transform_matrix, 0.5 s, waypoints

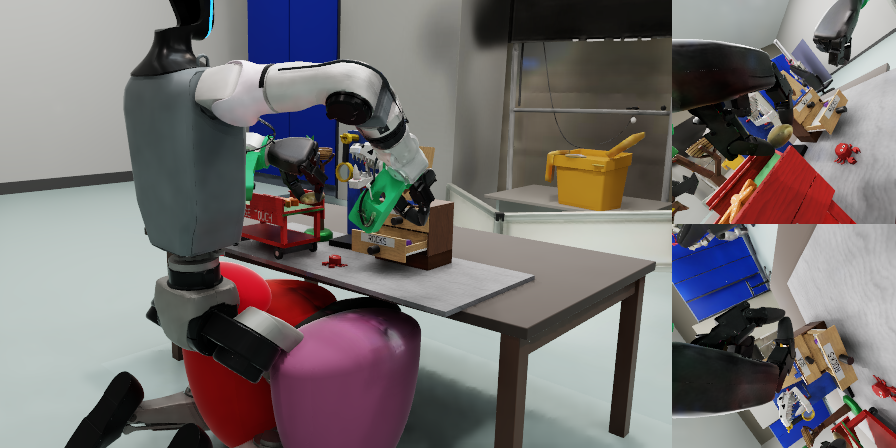R 321 -239 134, 66 -32 -68, 19 95 -26, 0, tips 7 84 126, 5 93 121, -42 41 60. L 302 50 143, 59 1 -81, -11 99 -7, 33, tips 4 -65 130, -1 -108 126, -42 -40 59. Camera -521 -933 352, 66 72 -20, 74 -67 0
right matrix: -0.730 0.191 0.657 0.321 -0.037 0.948 -0.317 -0.239 -0.683 -0.256 -0.684 0.134; gripper: 0.000; thumb: 0.007 0.084 0.126; index: 0.005 0.093 0.121; middle: -0.042 0.041 0.060
left matrix: -0.803 -0.108 0.585 0.302 -0.128 0.992 0.008 0.050 -0.581 -0.068 -0.811 0.143; gripper: 0.033; thumb: 0.004 -0.065 0.130; index: -0.001 -0.108 0.126; middle: -0.042 -0.040 0.059

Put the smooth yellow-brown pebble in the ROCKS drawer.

right matrix: -0.740 0.194 0.643 0.317 -0.035 0.945 -0.326 -0.243 -0.671 -0.264 -0.693 0.128
left matrix: -0.764 -0.060 0.643 0.326 -0.065 0.998 0.015 -0.025 -0.642 -0.030 -0.766 0.127; gripper: 0.000
